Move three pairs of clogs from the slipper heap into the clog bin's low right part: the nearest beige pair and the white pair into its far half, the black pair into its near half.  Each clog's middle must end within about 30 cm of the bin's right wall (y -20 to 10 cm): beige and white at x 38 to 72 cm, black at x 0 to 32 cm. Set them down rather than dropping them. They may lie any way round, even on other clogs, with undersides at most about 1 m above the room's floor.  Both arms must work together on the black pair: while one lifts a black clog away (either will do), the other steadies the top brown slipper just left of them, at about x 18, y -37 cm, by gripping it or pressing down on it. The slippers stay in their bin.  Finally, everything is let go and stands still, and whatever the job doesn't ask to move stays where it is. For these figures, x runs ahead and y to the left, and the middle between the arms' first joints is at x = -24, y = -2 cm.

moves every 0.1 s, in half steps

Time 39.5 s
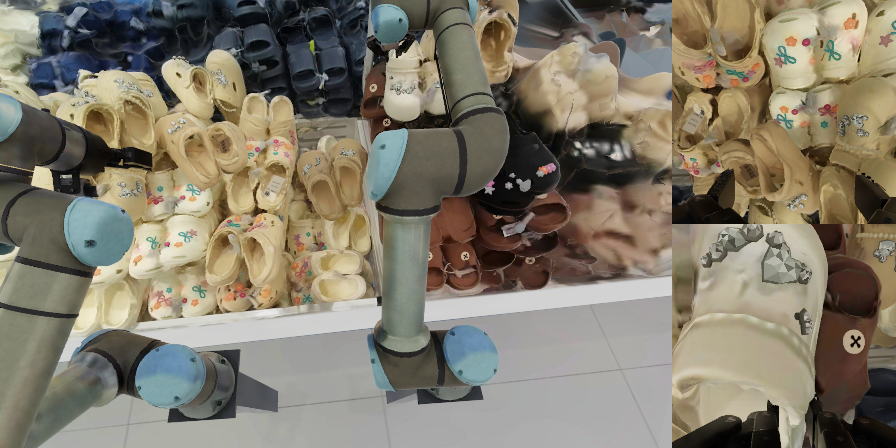C560 R542667484520595525402519506022 L393641363496588548400498495087

R502504500
R502504502
R502504502
R496476496
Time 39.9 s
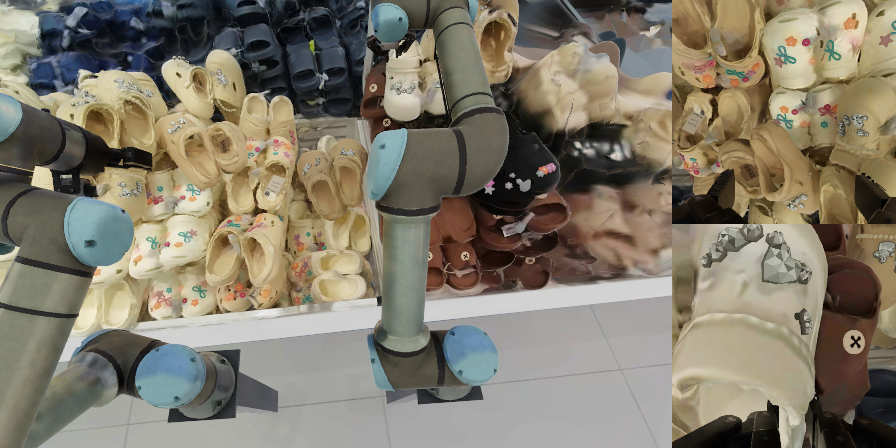C560 R542667484520595525402519506022 L393641363496588548400498495087

R493448488
R479430483502506504490
R467430480506512506490
R449436479509522515490
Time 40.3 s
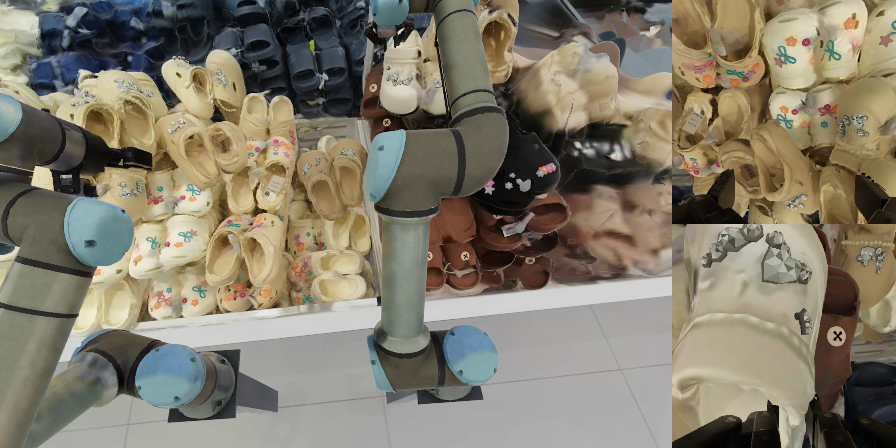C560 R539657482519595525402517509022 L393641363496588548400498495087

R437442476511528519490
R429446478513534523490
R429446478515534523490
R429446478515536523490
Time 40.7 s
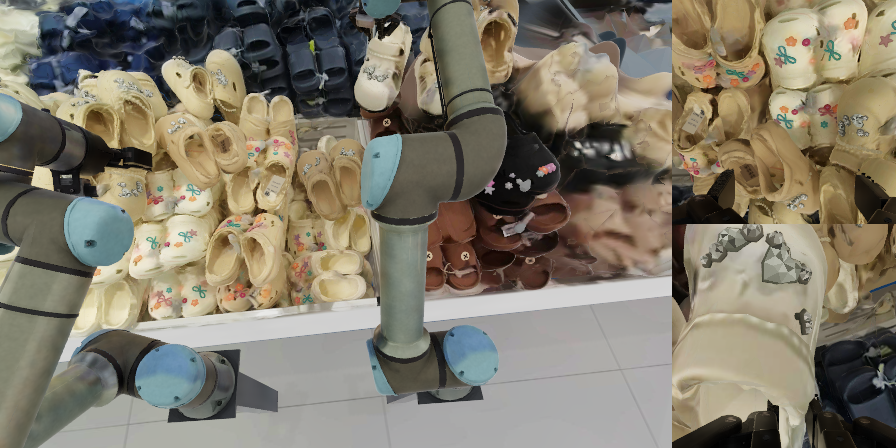C560 R527648478512595529405503530022 L393641363496588548400498495087

R429446476513534523490
R427448476513534523490
R429446476513534525490
R429446478515536525490
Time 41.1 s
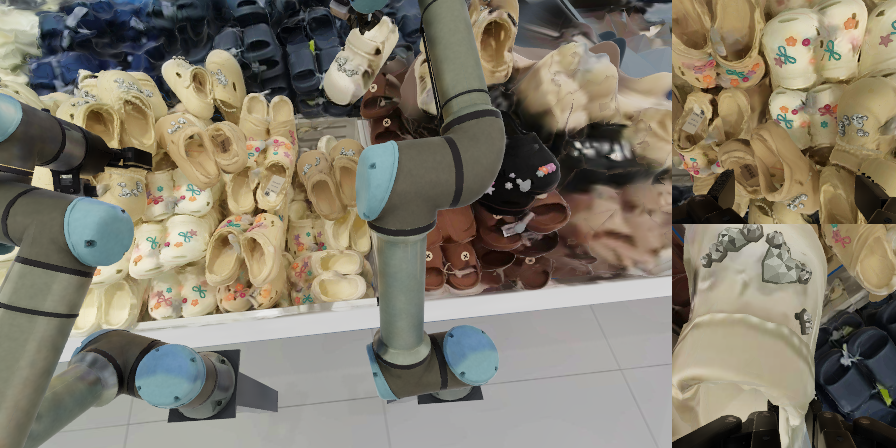C560 R513638473504593536416484552022 L393641363496588548400498495087

R429448478513536525490
R429446478515534523490
R429448478513534523490
R429446476515534523490
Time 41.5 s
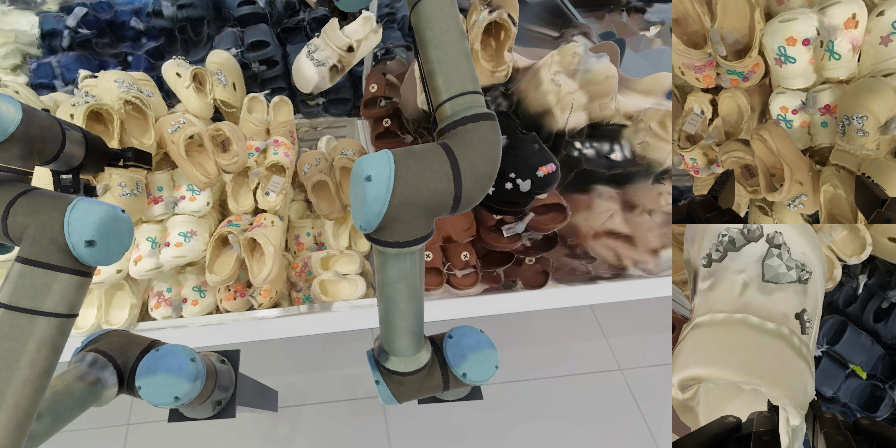C560 R500629469499590543433467567022 L393641363496588548400498495087

R429448476513536523490
R455464483509522515490
R480484495504508506490
hold
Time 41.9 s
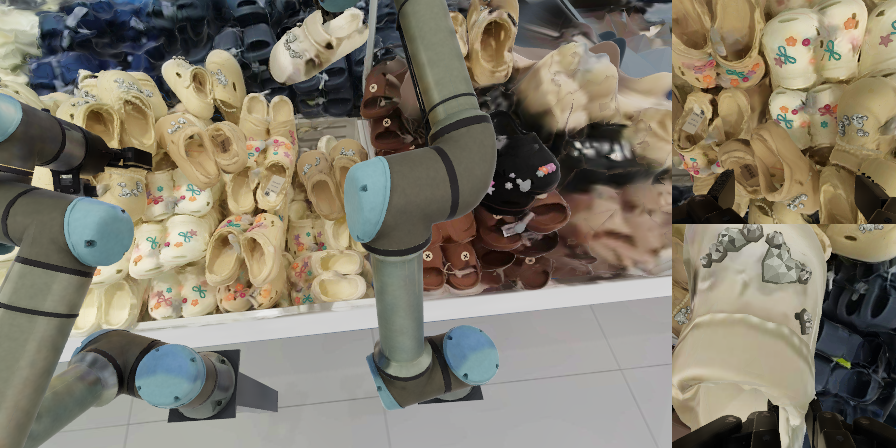C560 R492623467497588547445459573022 L393641363496588548400498495087

hold
hold
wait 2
R500506504500504502490
R499532516498510508490
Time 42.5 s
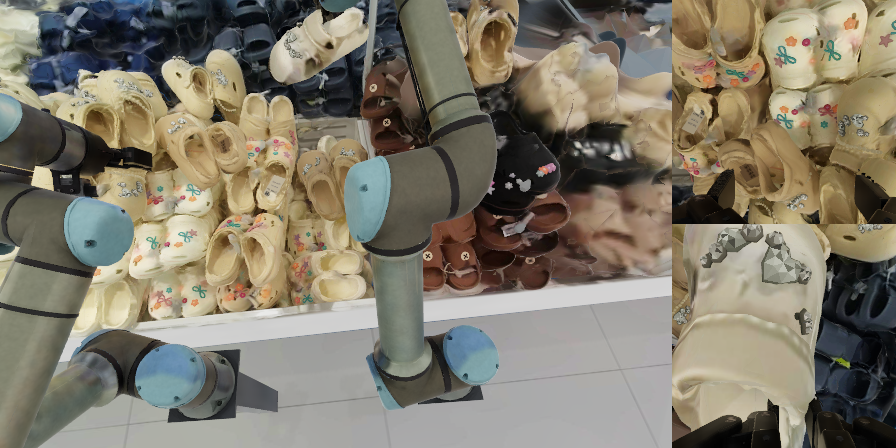C560 R492624467497588547446459573021 L393641363496588548400498495087

R496568534495520516490
R493612552491528523490
R490642562488538529490
R492666564486544535490
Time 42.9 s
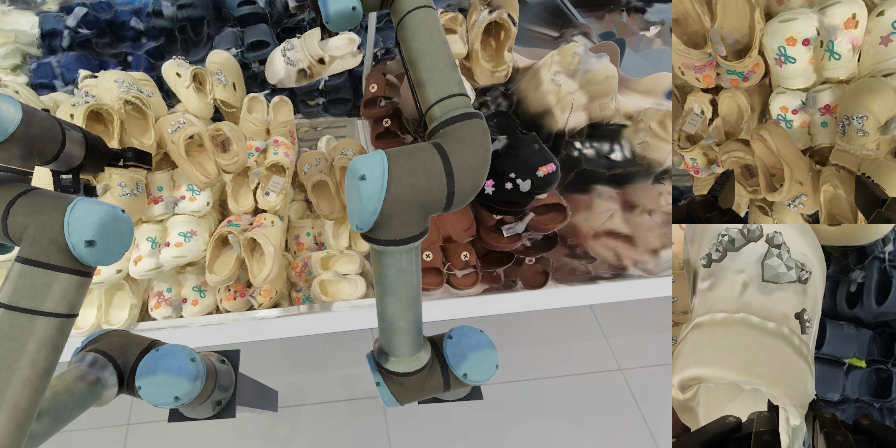C560 R491643476492589544468456584021 L393641363496588548400498495087

R496682560486550537490
R501692552484552539490
R503694542482552539490
R504690532480552539490
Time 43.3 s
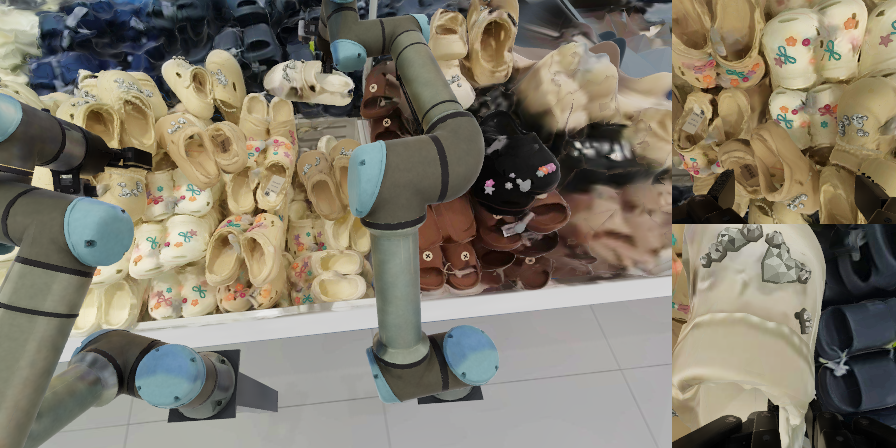C560 R491677485483590539508462592021 L393641363496588548400498495087

R507678520480550535490
R507660510480544531490
R508634504482536525490
R506602500487528519490
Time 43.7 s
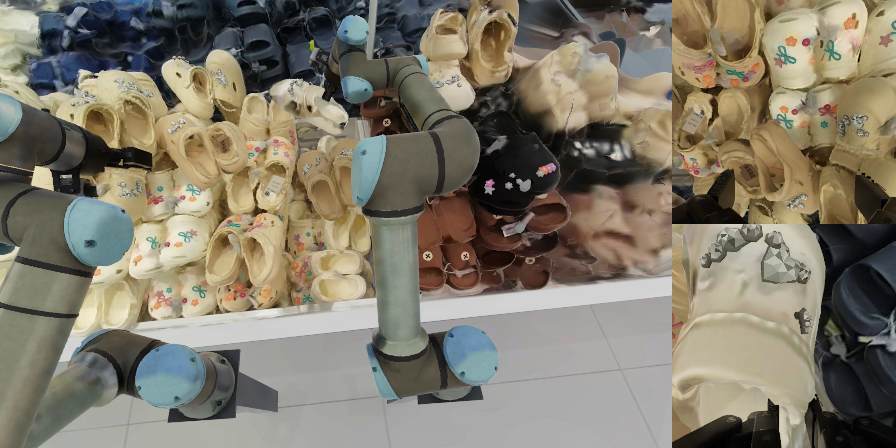C560 R492704487475591534539477589021 L393641363496588548400498495087

R504566498491518511490
R502532498496508506490
R500512500
R500506500
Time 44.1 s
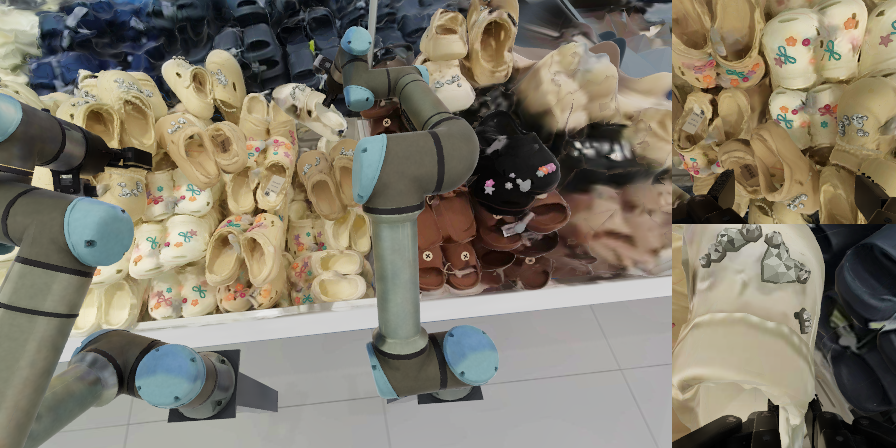C560 R492709487474590534544481587021 L393641363496588548400498495087

R500508500
R500506500
R500506500
R500506498
R500506498
R500506500
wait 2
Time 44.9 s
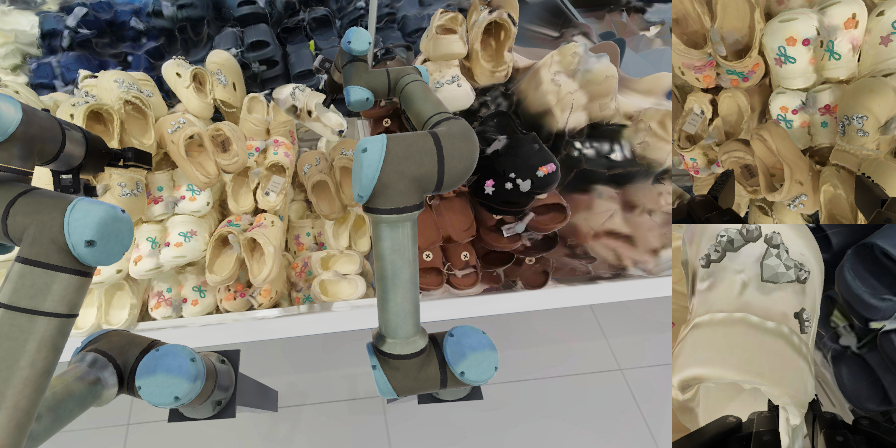C560 R492709487474590533544481587021 L393641363496588548400498495087

R500506498
R500506498
R500504500
hold
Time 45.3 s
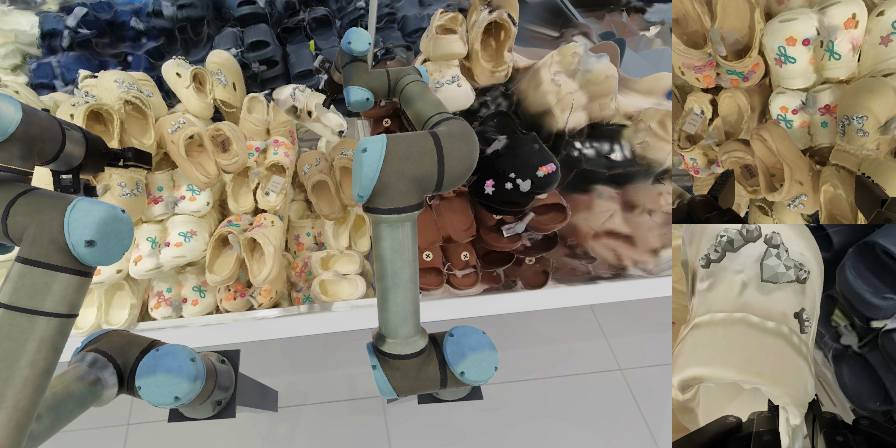C560 R492710487474591533544481587021 L393641363496588548400498495087

hold
R500504498
R500504500
R500506500
R500506500
R500508500
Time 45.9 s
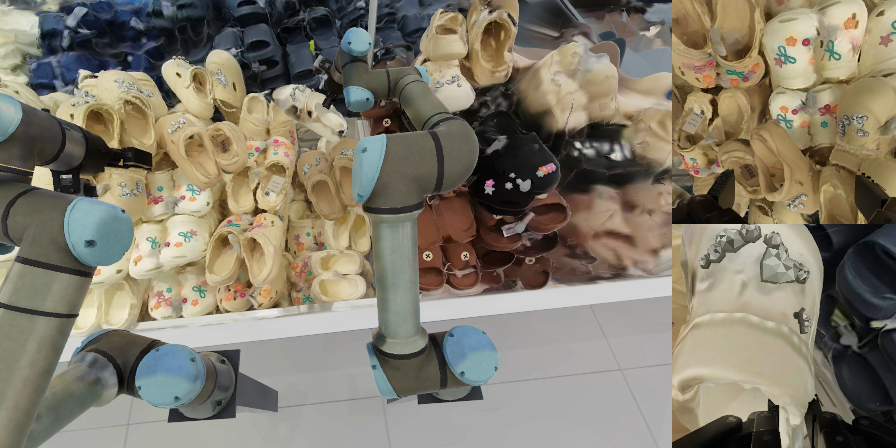C560 R492710487474591533544481587021 L393641363496588548400498495087

R500508498
R500508500
R500508498
R500508500
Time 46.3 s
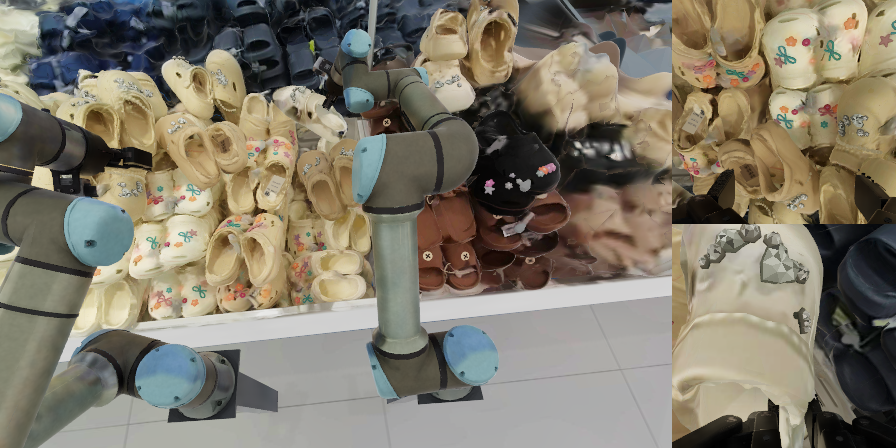C560 R492711487474591533544481588021 L393641363496588548400498495087

R500506500
R500506500
R500506500
R500508500
R500508500
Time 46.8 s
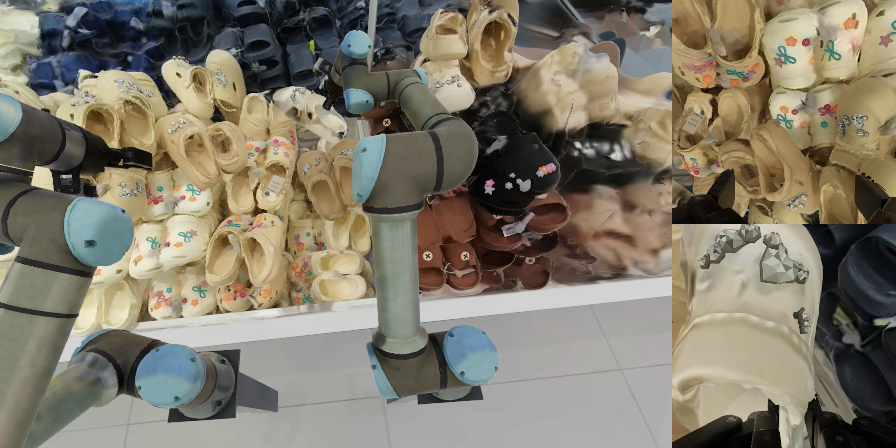C560 R492712487474591533544481587021 L393641363496588548400498495087

R500508500
R500508498
R500508498
R500508498
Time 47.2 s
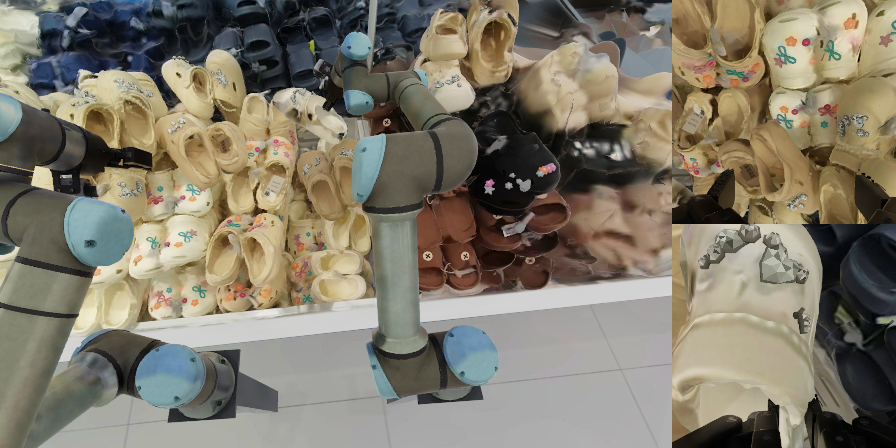C560 R492713487474591533544481587021 L393641363496588548400498495087

R500506500
R500508500
R500508500
R500508500
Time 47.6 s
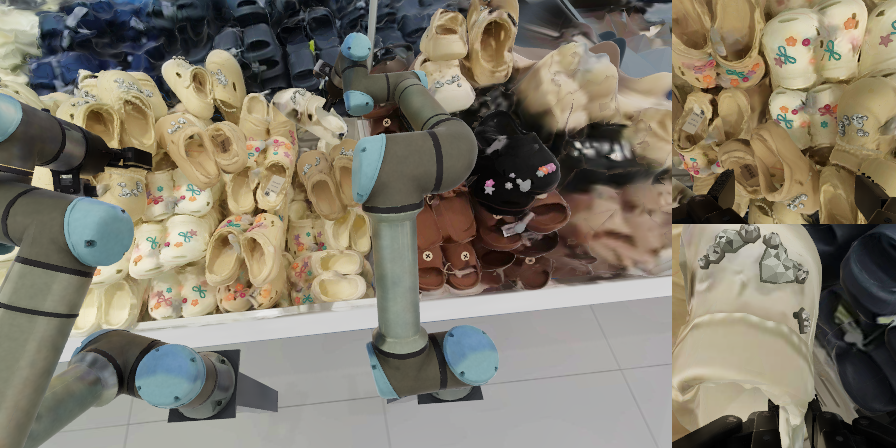C560 R492713487474591533544481587021 L393641363496588548400498495087

R500508500
R500508498
R500508498
R500508498
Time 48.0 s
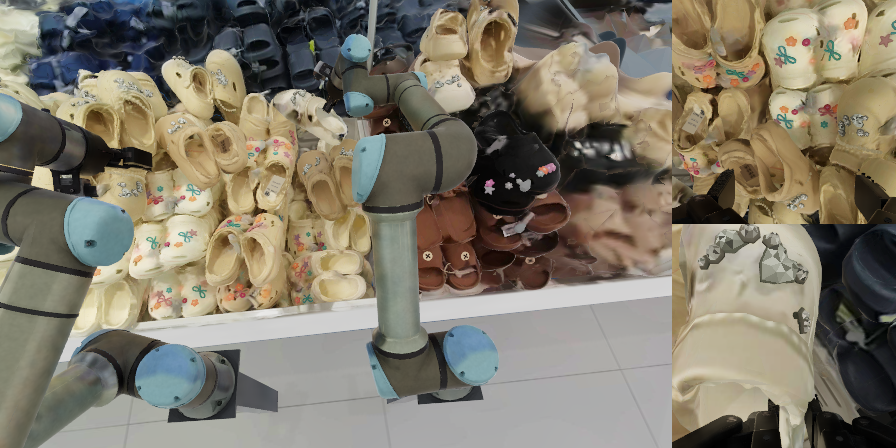C560 R492714487474591533544481587021 L393641363496588548400498495087

R500506500
R500508500
R500508500
R500508500
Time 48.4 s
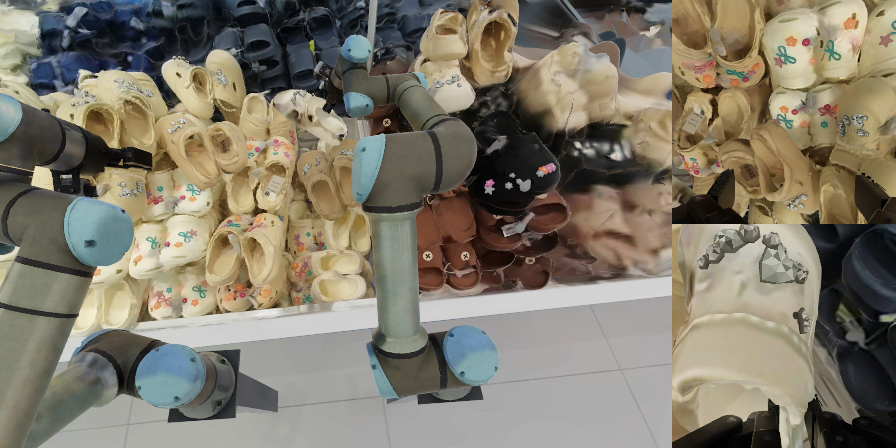C560 R493715487474591533544481587021 L393641363496588548400498495087

R500508498
R500510498
R498510498
R500500500
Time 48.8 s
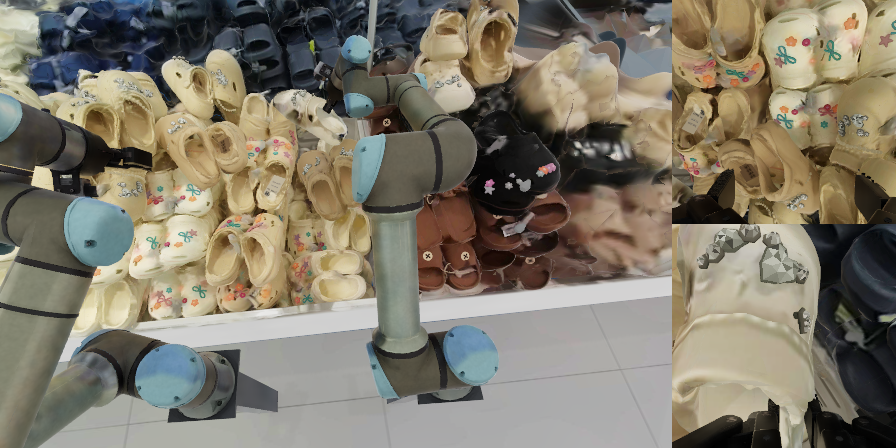C560 R493715488474590534545480587021 L393641363496588548400498495087

hold
hold
hold
hold
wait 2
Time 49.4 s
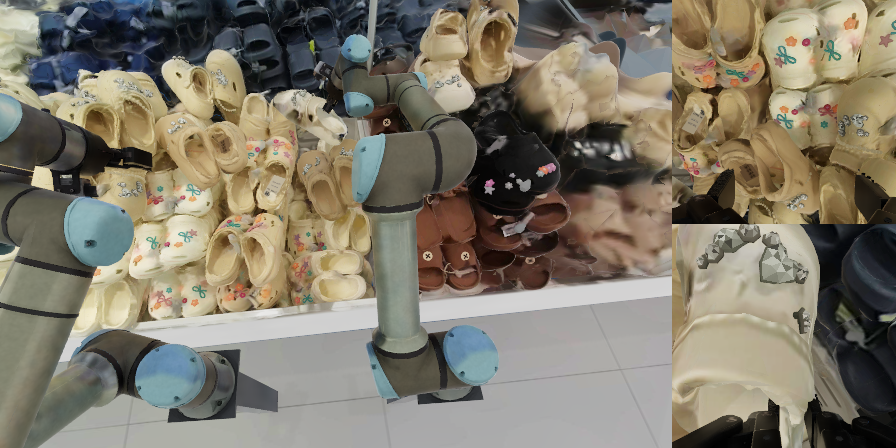C560 R493715487474591533545481587021 L393641363496588548400498495087

R500502500502500500524
R500500500502500500524
R500500500500500500524
R500498500500500500514
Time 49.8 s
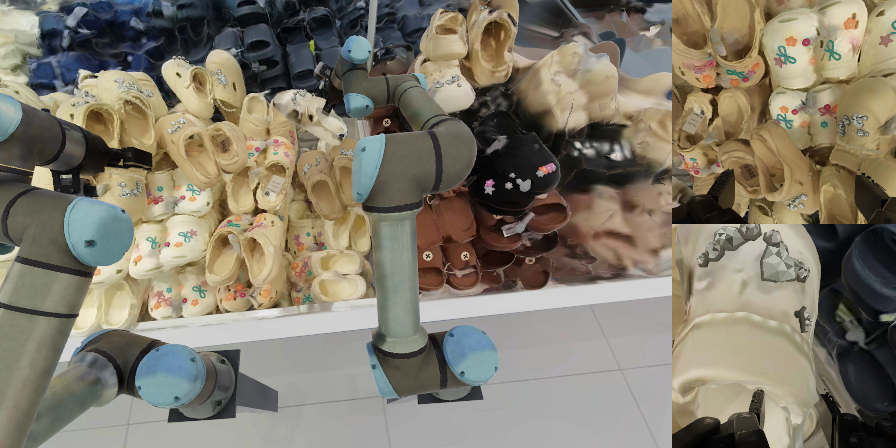C560 R493715488474590534545481587043 L393641363496588548400498495087

hold
hold
hold
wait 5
R507472490
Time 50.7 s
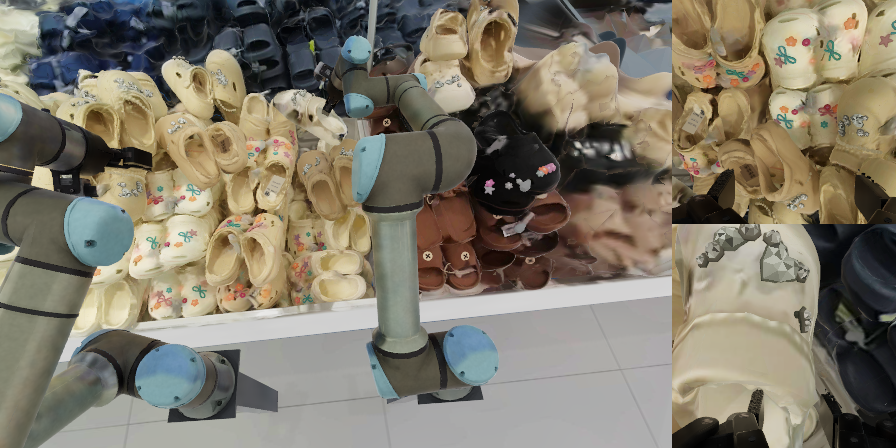C560 R493715487474590534545480587045 L393641363496588548400498495087

R515446481
R520422475502492496510
R517420477504484492510
R513414479505472484509
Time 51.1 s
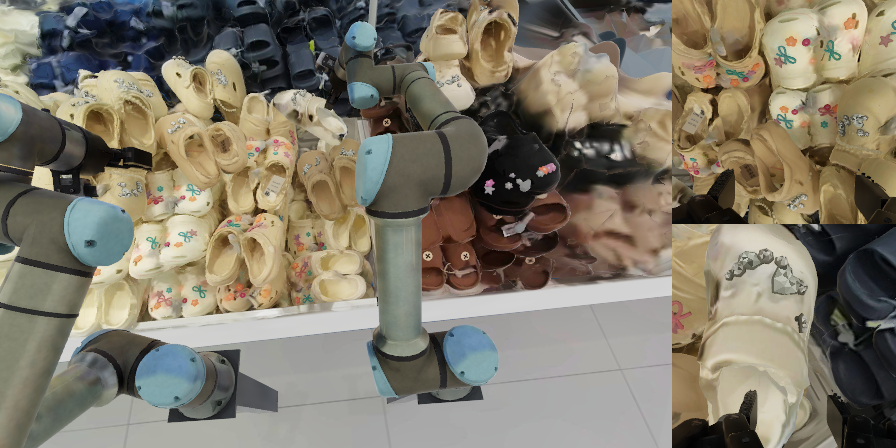C560 R496702483474591533538478590054 L393641363496588548400498495087

R513410481507466482500
R515408483509462481500
R517410483509464481500
R525412487507464480500
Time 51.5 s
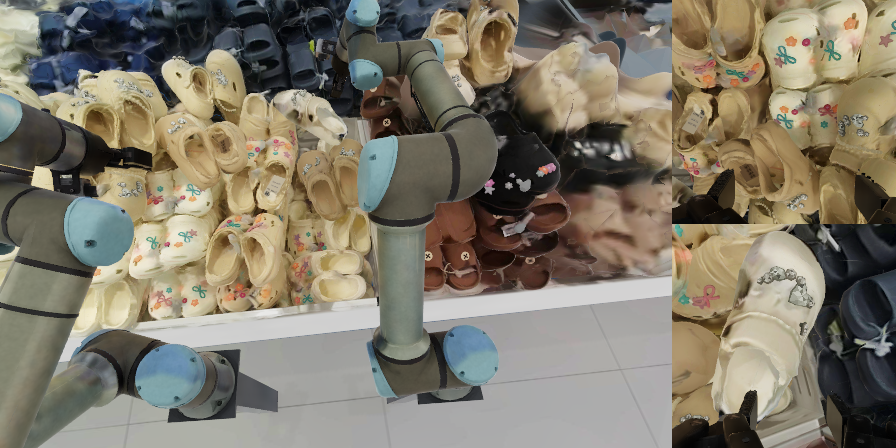C560 R498688480477592532516471594054 L393641363496588548400498495087

R531414488507464480500
R541418490509462481500
R547420491509464481500
R552422495509464481500
